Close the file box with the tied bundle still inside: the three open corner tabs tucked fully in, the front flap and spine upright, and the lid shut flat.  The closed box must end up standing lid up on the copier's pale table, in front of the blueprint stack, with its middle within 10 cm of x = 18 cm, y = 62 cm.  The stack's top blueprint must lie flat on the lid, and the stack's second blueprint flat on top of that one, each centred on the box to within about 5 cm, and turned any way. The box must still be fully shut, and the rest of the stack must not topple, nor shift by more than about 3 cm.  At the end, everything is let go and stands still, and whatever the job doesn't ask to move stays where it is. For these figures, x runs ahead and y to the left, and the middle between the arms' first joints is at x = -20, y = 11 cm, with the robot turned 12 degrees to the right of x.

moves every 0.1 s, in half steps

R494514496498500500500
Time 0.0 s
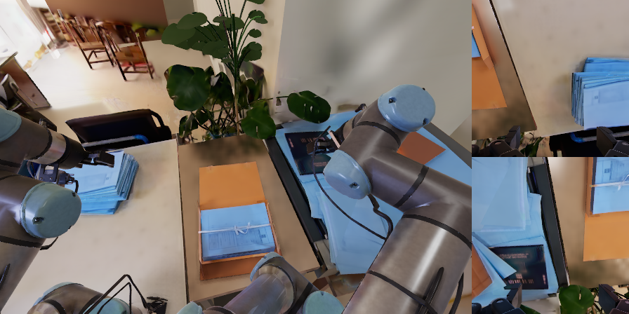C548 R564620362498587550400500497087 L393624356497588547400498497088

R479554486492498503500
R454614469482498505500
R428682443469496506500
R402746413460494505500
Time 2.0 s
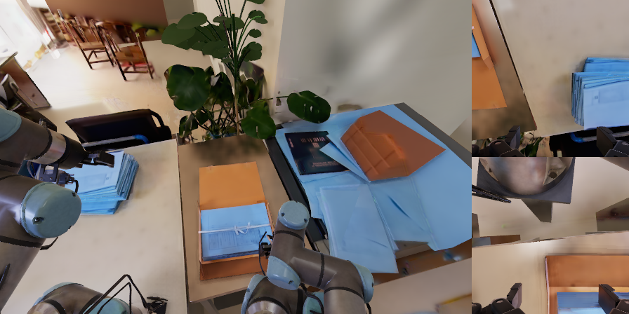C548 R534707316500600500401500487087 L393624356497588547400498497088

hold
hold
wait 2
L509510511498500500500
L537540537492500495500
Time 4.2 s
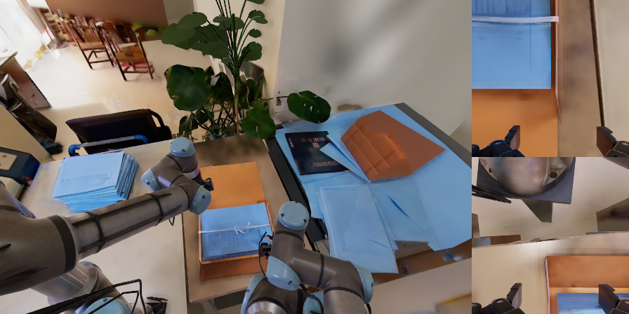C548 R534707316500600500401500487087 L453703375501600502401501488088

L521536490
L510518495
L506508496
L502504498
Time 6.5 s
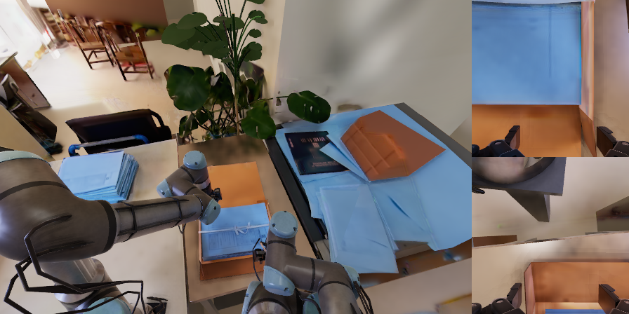C548 R529719315500600500401500487087 L461720374501600499401501488088

R458500499 L544500503
R460500505 L542500497
R461498511 L541498491
R459498517 L541498485
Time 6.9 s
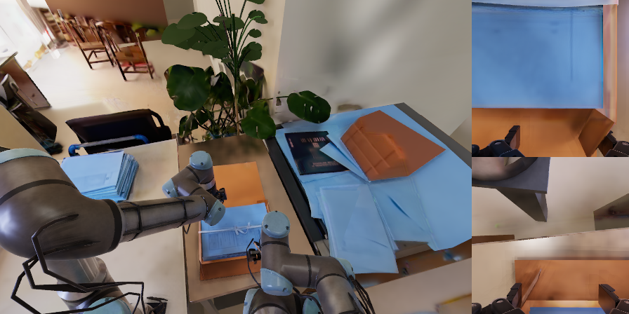C548 R524719315500600500401500487087 L466720374501600499401501488088

R460498519 L539498483
R469500516 L533498488
R475500512 L525498492
R478492504 L516496499
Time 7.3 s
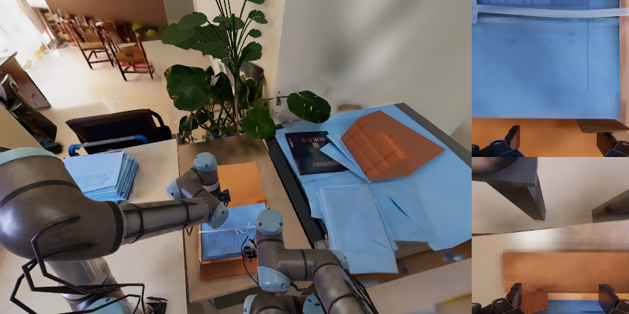C548 R520719317500600500401500487087 L470720372501600499401500488088

R476482498 L510494505
R472474494 L507494509
R471468490 L505492510
R469464490 L503492510
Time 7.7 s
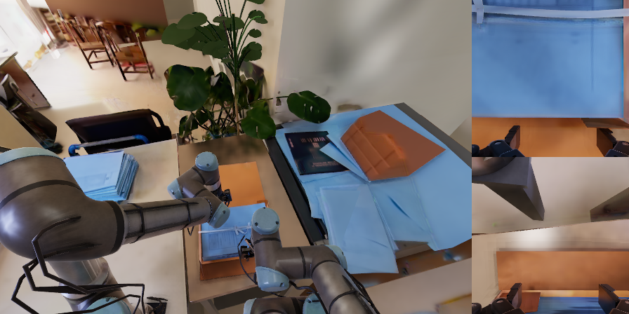C548 R517717317500600500401500487087 L471719372501600499401501488088

R469462490 L501492510
R467462490 L501492512
R467462488 L501492512
R473470490 L501492510
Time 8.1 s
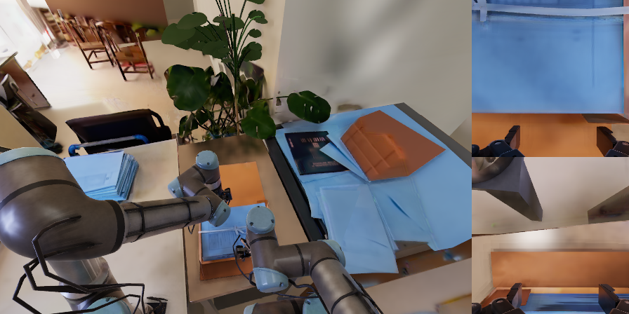C548 R514713316500600500401500487087 L472719373501600499401501488088

R471478492 L503494520500500500478
R467486491 L502496530500500500478
R460492493 L503498540500500500478
R456496493 L505498546
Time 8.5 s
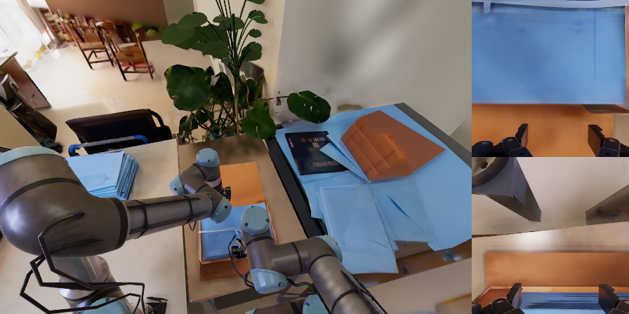C548 R510711314500600500401500487087 L472718376501600499401500488072

R454496493 L504498550500500500494
R454498493 L504498550
R454498493 L504498552
R456498493 L504498550
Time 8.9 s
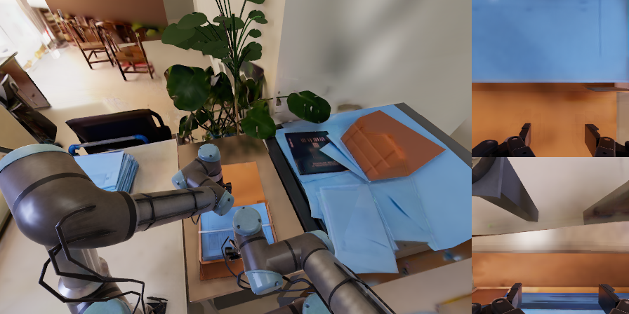C548 R504710313500600500401500487087 L473718382500600499401500488065

R454498493 L504500550502498500478
R454498493 L504500550502498500478
R452498492 L504500550502498500478
R452498492 L504498552
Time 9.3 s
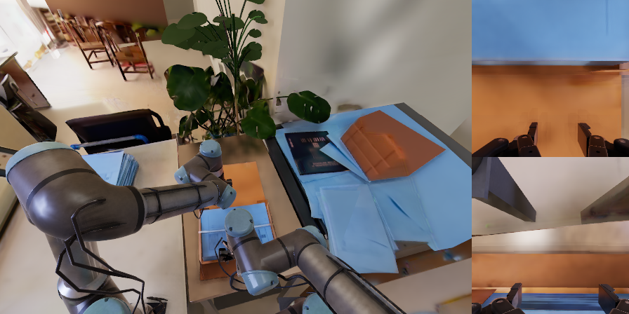C548 R499710312500600500401500487087 L473718388500600500401500487047

R452498492 L504498552500500500494
R452498494 L504498552
R452498494 L504498552
R454498495 L504500550
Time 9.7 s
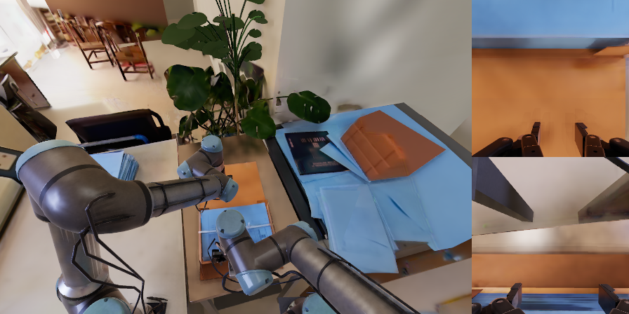C548 R493710311500600500401500487087 L474718394500600500401500487043

R454498493 L504500550500500500478
R454498493 L504500550500500500478
R454498493 L504500550500500500478
R452498492 L504498550
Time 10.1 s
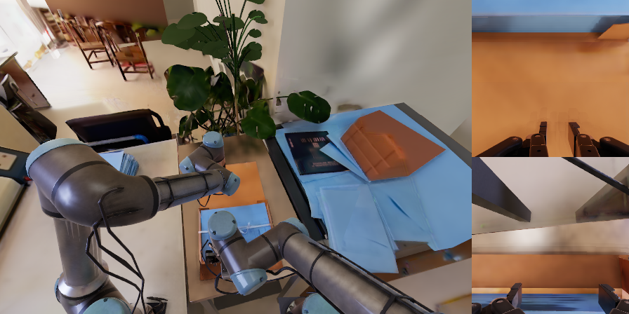C548 R488710311500600500401500487087 L475719399500600500401500488025

R452498492 L504498552500500500494
R452498492 L504498552
R452498492 L504498552
R454498493 L504500550
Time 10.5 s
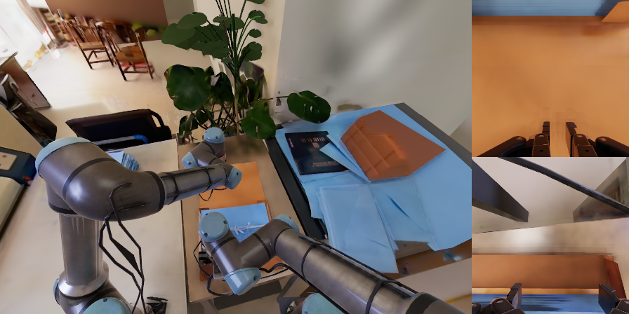C548 R483710310500600500401500487087 L475719405500600499401500488022

R454498493 L504500550500500500478
R454498493 L504500550500500500478
R454498493 L504498550500500500478
R452500492 L504498550
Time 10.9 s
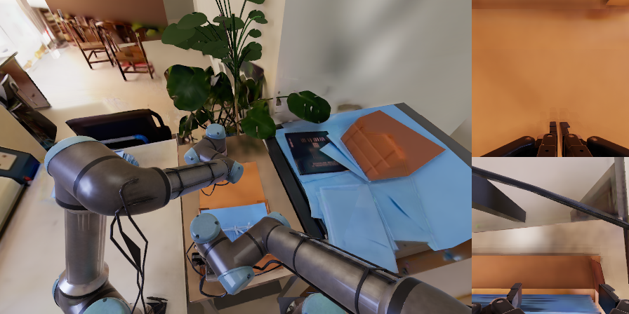C548 R477710309500600500401500487087 L476719411500600499401500488003

R452500492 L504498552500498500493
R452500492 L504500552
R452498492 L504500552
R454498493 L504500550
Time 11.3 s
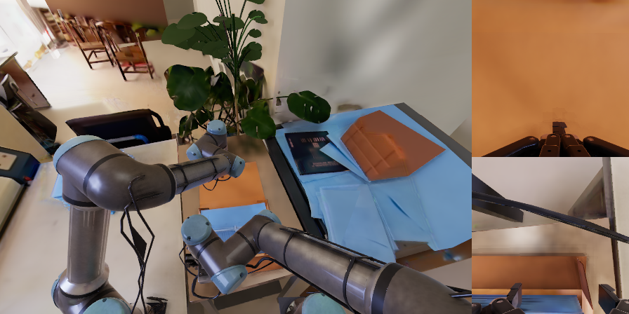C548 R472710308500600500401500487087 L477719417500600499401500487000

R462508493 L504498550
R470518496 L504498550
R478528496 L504498550
R482534497 L504500550
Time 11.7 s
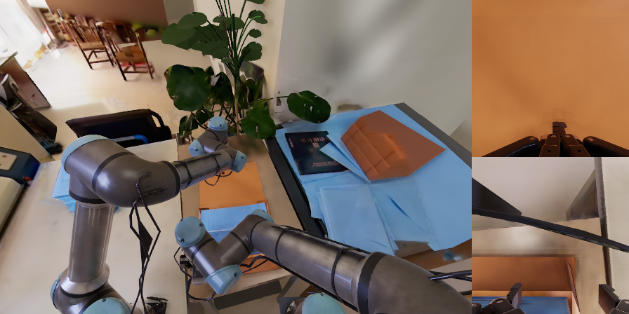C548 R468711307500600500401500487087 L478719422500600499401500487000

R486536497 L504500550
R488540497 L502500552
R488540497 L502500552
R490540497 L502498550
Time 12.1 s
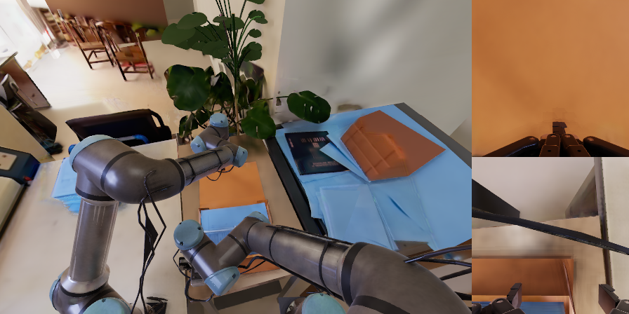C548 R466716307500600500401500487087 L478719428500600499401500487000

R502530500 L502498550
R514520501 L504498550
R526512504 L504498550
R534506507 L504500550
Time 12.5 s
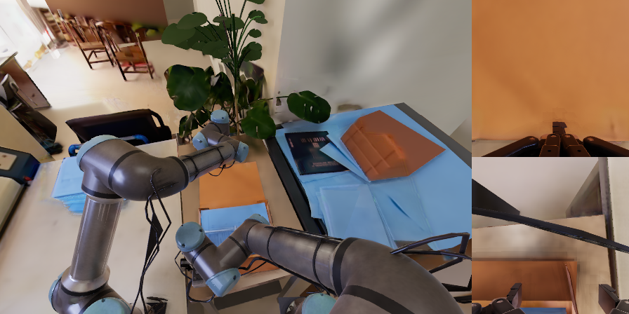C548 R468719307500600500401500487087 L479719434500600499401500487000

R536502507 L504500550
R537502509 L502500552
R537502509 L502500552
R537500509 L502500550
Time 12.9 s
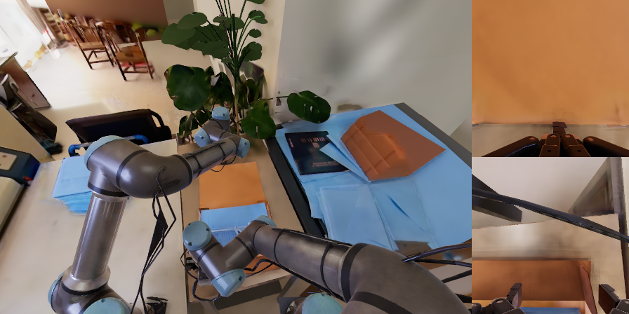C548 R471719308500600500401500487087 L480719439500600499401500487000

R537500515 L501506538
R537500521 L500512526
R536500525 L499518516
R534500527 L497520508
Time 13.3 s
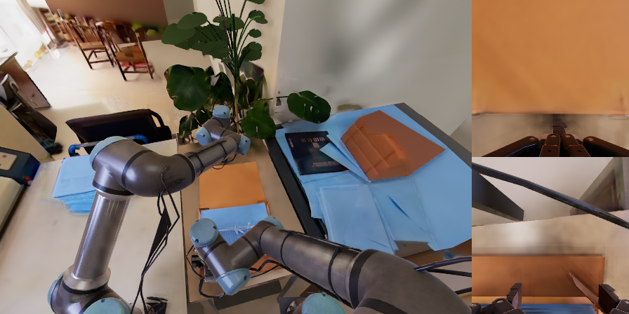C548 R476719310500600500401500487087 L480720443500600499401500487000

R528500522 L498516506
R521500516 L498510504
R514502497 L498506504
R511502481 L498504502
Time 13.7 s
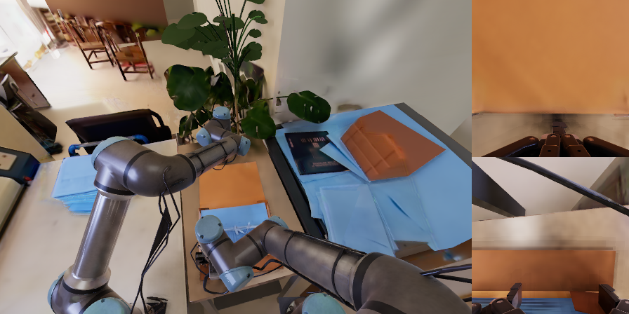C548 R479719312500600500401500487087 L480722444500600499401500487000

R509504467 L498502502
R507504460
R505504458
R505504460
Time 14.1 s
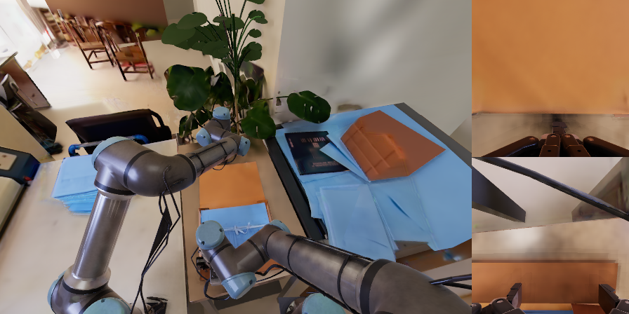C548 R480720308500600500401500487087 L480722444500600499401500487000

R505504466
R504506470
R504508472
R504510476
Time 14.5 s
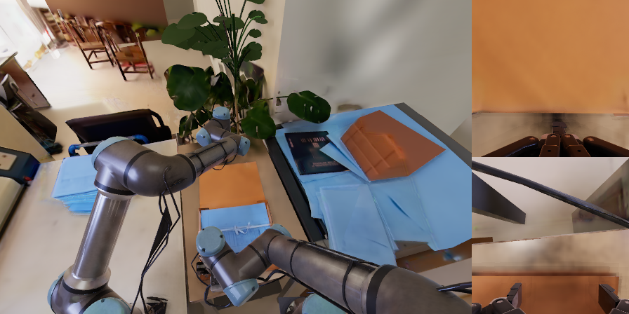C548 R480721304500600500401500487087 L480722444500600499401500487000

R504510478
R501510480
R501510482
R501510482
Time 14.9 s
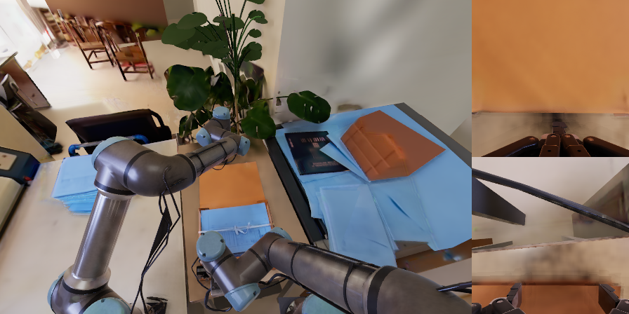C548 R481722302500600500401500487087 L480722444500600499401500487000

R503510484
R503508486
R503508488
R503506488
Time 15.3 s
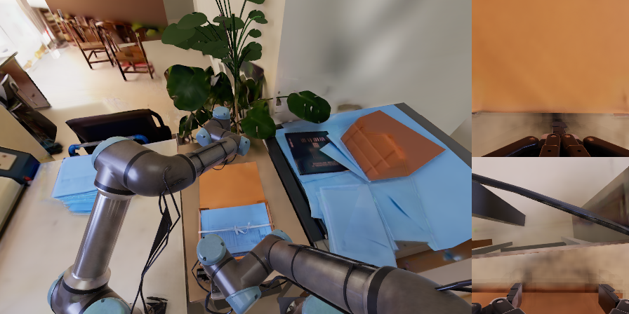C548 R481723300500600500401500487087 L480722444500600499401500487000

R501506490
R501506490
R501506490
R501506492
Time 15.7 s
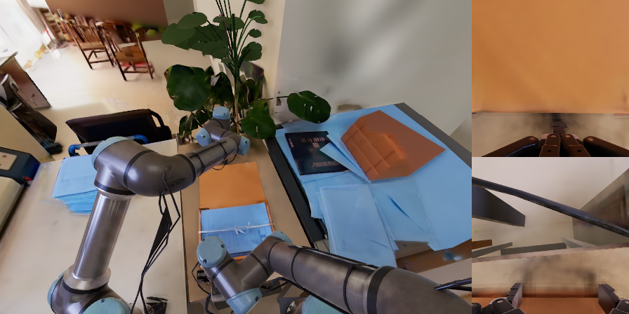C548 R481723299500600500401500487087 L480722444500600499401500487000

R503506492
R503504492
R503504492
R501504492
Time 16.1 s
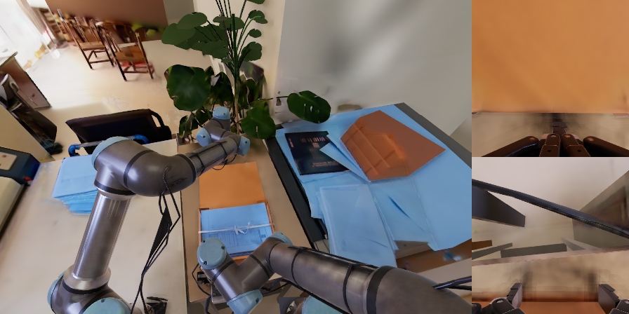C548 R481724298500600500401500487087 L480722444500600499401500487000

R501504492
R501504492
R501504492
R500504494
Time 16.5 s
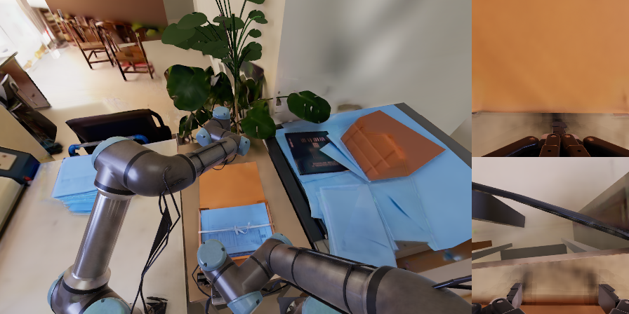C548 R481724297500600500401500487087 L480722444500600499401500487000

R500504496
hold
hold
hold
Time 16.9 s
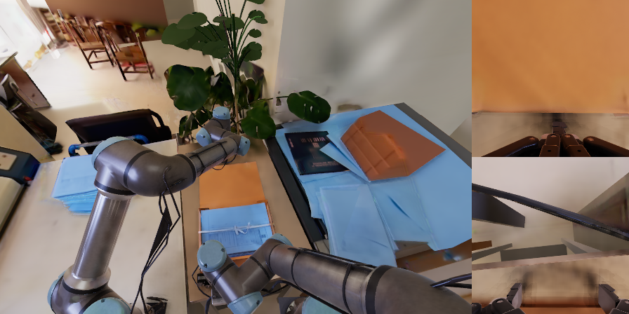C548 R481725297500600500401500487087 L480722444500600499401500487000

hold
L498502500
L498504500
L498504500
L498506500
L498506500
L498508500
L498508500
L498510500
L498510500
